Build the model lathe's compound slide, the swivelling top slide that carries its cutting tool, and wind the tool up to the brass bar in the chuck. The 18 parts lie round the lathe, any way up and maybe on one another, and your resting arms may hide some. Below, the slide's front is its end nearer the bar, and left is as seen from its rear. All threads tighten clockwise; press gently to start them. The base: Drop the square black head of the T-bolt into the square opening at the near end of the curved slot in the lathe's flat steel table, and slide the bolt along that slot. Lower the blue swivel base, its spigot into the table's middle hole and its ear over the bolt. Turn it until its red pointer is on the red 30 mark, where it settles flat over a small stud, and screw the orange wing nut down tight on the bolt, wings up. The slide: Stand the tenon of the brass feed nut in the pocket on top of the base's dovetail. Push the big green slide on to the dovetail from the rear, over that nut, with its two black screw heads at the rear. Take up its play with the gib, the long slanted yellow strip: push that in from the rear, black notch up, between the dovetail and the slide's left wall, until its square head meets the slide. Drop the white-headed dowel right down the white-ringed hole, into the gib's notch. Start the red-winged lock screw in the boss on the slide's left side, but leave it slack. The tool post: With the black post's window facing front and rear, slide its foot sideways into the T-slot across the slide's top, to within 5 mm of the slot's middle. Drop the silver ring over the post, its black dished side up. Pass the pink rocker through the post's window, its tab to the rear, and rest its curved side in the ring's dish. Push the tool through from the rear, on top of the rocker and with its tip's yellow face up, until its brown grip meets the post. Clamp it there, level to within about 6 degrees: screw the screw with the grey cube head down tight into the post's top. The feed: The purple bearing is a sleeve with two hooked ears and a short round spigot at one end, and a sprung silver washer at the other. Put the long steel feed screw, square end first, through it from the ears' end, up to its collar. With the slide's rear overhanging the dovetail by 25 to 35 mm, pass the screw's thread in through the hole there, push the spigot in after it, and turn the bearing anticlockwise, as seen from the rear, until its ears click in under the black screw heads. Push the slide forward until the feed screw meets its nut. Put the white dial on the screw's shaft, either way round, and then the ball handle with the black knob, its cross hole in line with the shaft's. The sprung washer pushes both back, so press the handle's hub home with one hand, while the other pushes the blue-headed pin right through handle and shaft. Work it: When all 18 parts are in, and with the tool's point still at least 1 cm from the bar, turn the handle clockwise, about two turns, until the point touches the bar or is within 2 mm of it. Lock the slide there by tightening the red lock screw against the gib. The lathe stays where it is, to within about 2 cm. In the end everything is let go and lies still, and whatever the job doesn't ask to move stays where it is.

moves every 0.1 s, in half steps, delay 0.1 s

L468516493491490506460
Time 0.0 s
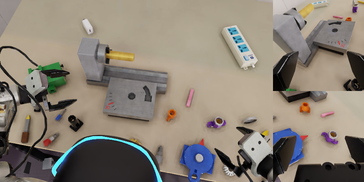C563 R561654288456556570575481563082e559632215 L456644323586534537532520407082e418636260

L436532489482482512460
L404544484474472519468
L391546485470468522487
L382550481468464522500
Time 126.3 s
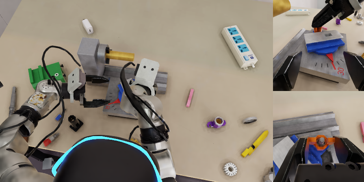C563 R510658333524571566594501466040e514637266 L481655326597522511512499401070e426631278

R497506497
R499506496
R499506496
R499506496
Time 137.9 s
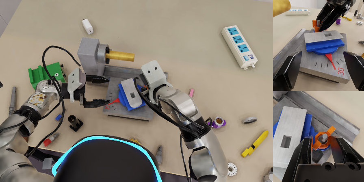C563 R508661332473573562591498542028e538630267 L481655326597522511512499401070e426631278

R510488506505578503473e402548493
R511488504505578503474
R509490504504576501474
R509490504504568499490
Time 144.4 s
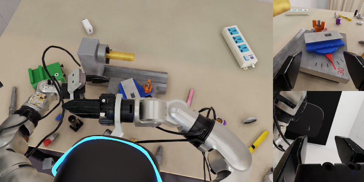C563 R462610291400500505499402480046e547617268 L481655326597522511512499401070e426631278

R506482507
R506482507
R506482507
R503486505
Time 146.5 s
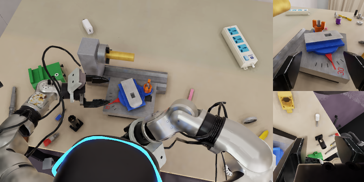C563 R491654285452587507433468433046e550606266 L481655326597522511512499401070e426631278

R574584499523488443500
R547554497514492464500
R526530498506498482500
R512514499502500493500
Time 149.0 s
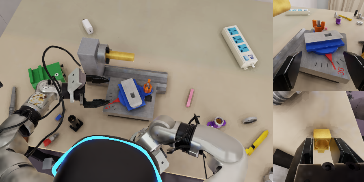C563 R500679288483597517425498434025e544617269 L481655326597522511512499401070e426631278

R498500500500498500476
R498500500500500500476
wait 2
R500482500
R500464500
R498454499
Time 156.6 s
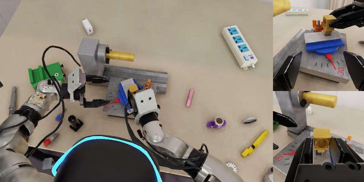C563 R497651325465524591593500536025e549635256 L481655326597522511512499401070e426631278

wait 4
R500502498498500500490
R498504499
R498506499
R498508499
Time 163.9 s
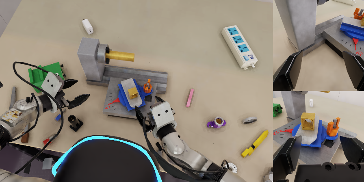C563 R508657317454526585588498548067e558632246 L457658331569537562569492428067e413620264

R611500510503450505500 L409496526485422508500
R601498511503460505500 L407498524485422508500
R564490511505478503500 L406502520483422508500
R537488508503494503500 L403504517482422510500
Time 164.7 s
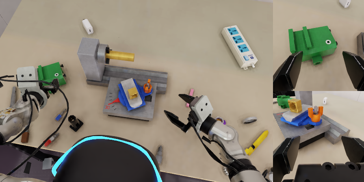C563 R527659318429525566568501573070e560629246 L425659339491556583599495514067e412616262

R505490505 L443504503490460509500
R503492503 L468508497493480506500
R502494501 L484506494497494505500
L491502498
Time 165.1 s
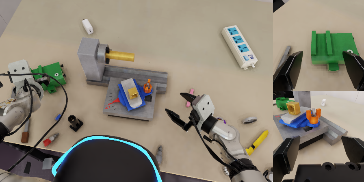C563 R527658318430524567569501572070e560629246 L417659340471559576594501535067e413618265

L494500499
L494500499
L496500499
hold
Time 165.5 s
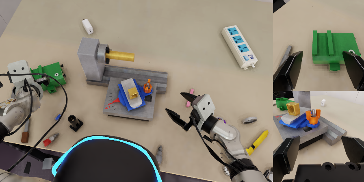C563 R527658318429524567569501572070e560628245 L416659340471559575593501536067e413619265

hold
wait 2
L494512520502500501500
L489526540505500503500
L484530545503500505500
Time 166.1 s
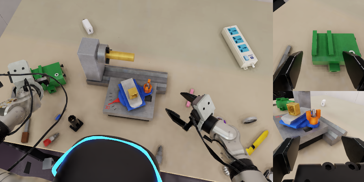C563 R527657318429524567569501572070e560628245 L416660342471558576593500536067e414620266

L481528533502500508500
L482522527e519528518
L486520526
L490508519
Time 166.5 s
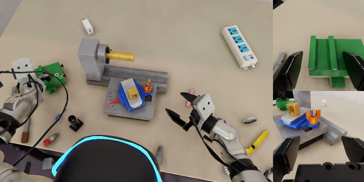C563 R527657318429524567569501572070e560628245 L414666348470557576593501537067e417626270

L493498512
L499496504500502502460
L503496505500502500460
L505496505500502500460
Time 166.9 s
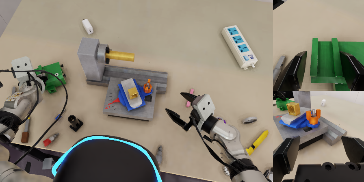C563 R527658318429524567569501572070e560628245 L412667349469557576593501537049e418627271

L503496503500500502460
L503496503502500501460
L503496503502502500460
L502496501
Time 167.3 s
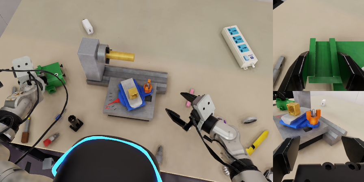C563 R527658318429524567569501572070e560628245 L413667349469557576593502537044e418627271

L500496502
L500478502
L498462500
L500450502
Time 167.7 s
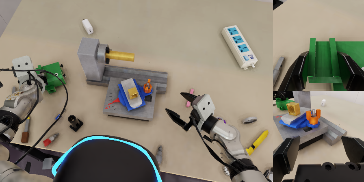C563 R527658318429524567569501572070e560628245 L413665349469557576593503536044e418627271

L503450503
L503468503
L502482501e500502500
L502492501
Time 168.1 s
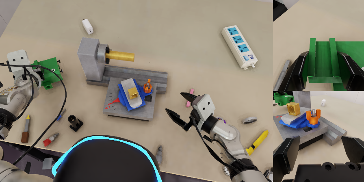C563 R527658318429524567569501572070e560628245 L413659349469557576593503536044e417623271

L501492504
L497492503
L499496502
L499494502
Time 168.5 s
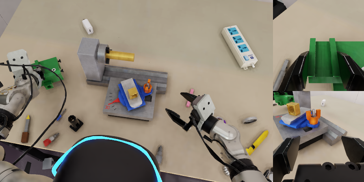C563 R527658318429524567569501572070e560628245 L413659349470557576593502536044e417624271

L498496500
hold
hold
hold
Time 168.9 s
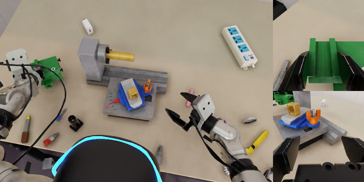C563 R527658318429524567569501572070e560628245 L413658350470557577593501536044e417624270

hold
L515466484496514519490
L530430470494528536490
L551404455489544550490
L572406448485552549490
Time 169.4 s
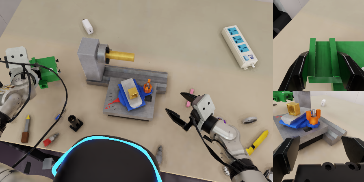C563 R527658318429524567569501572070e560628245 L414650347469553579595516527044e415618268

L593436435477560542490
L612462426473564533490e498434476
L627494420469568518490e502454481
L634504423469570509490
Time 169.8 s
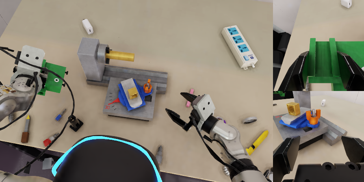C563 R527658318429524567569501572070e560628245 L430638336484557581590541488044e413603264

L635506429474568496490
L635518429472566484490
L625542421465560473490
L629540422463558464490
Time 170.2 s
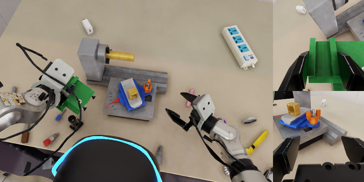C563 R527658318429524567569501572070e560628245 L455638324519567572577535447044e414602264

L627538418461554458490
L628530416463554455490
L625532419466552459490
L628526426474550459490
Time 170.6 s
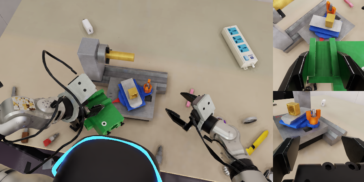C563 R527658318429524567569501572070e560628245 L478643310557568546559505419044e415611269

L630530459498540467490
L630538483519530475490
L598530516527518483490
L557524534523510492490
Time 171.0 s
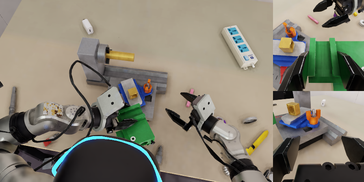C563 R527658318429524567569501572070e560628245 L502646303579554529538495407044e423626278

L522516530512502499490
L514506509
L509502496
L509498494
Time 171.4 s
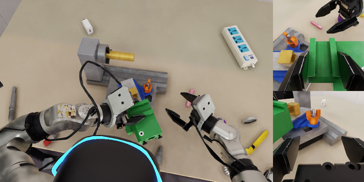C563 R527658318429524567569501572070e560628245 L505649308579551533537503407044e428631280

L509498494
L509498494
L507500494
L503500497
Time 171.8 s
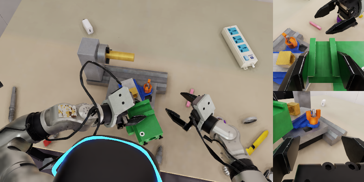C563 R527658318429524567569501572070e560628245 L506649308580551532536502407044e428631280

hold
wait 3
L498500507502502500490
L495500514
L495502515
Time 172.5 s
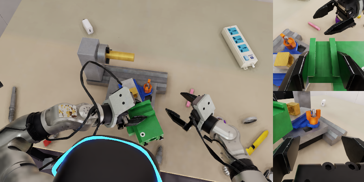C563 R527658318429524567569501572070e560628245 L506649308581550531535501406044e428631280

L496502511
L498500507
L498500507
L496500509
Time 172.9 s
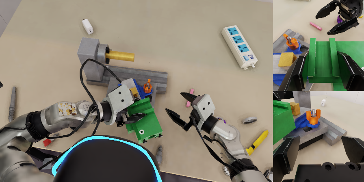C563 R527658318429524567569501572070e560628245 L506649309581550531534502406044e428630280

L496500509
L496500509
L495500512
L492500516
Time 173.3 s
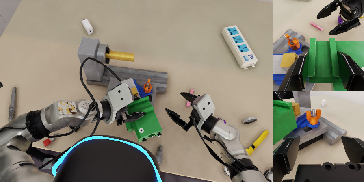C563 R527658318429524567569501572070e560628245 L506649310581550531534502406044e428630280

L491500514
L494498510
L496500507
L495500505
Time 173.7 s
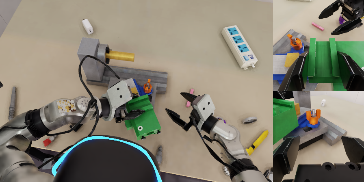C563 R527657318429524567569501572070e560628245 L505649312581549530534501406044e427630280

L497500503
L497500503
hold
hold
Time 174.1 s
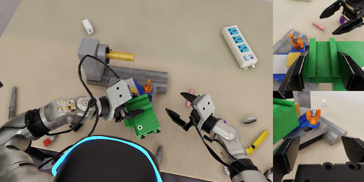C563 R527657318429524567569501572070e560628245 L505649312581550531535502406044e427630280

L494500510
L492500516
L492500518
L494500516
L495500512
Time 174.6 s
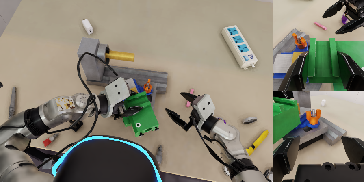C563 R527657318429524567569501572070e560628245 L504649314581550531535502406044e427629280

L496500509
L498500509
L498500507
L498500507
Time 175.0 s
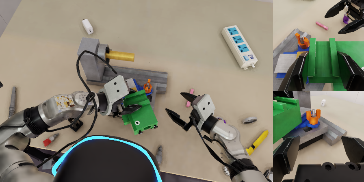C563 R527657318429524567569501572070e560628245 L503649316581550531535502406044e427629280

L496500509
L495500514
L495500514
L498500509
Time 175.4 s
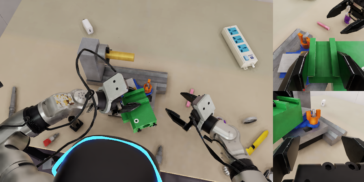C563 R527657318429524567569501572070e560628245 L502649317581550531535502406044e427628281

L499500504
hold
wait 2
L495500512
L491500521
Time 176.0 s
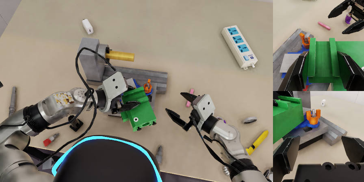C563 R527657318429524567569501572070e560628245 L502649318581550531535502406044e427628281

L488500528
L490500525
L491500521
L493502512
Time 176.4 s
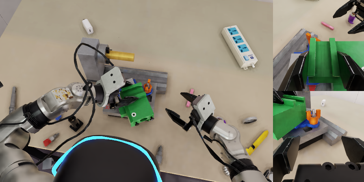C563 R527657318429524567569501572070e560628245 L500649322581550531535502406044e427627281

L495500512
L493500514500498502490
L490500519
L487500524
